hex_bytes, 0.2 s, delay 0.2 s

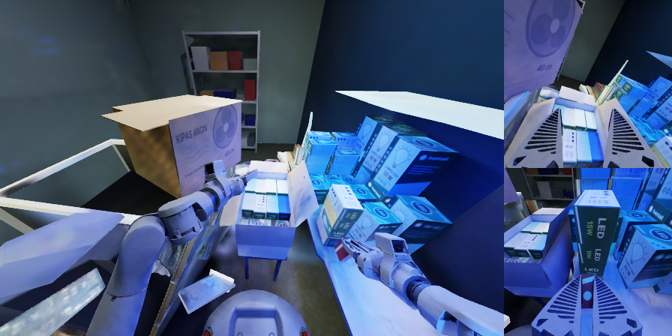R 370 552 285, 2 63 78, 100 0 -2, 20. L -26 381 484, 38 32 87, 88 -42 -23, 95. Base. Camera 716, 0 58 81, 100 0 0

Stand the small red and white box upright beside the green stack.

7458A28AB78D775857DE4800800800800800800344800800800
